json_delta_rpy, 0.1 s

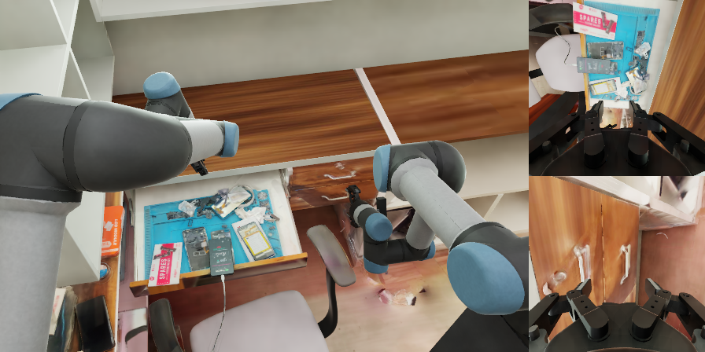R 641 -432 147, 79 -18 -59, -58 13 -81, 85. L 685 75 532, -3 -21 -98, 99 -14 0, 42. Camera -119 229 1431, 59 -25 -77, -39 -92 0

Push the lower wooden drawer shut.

{"done": true}
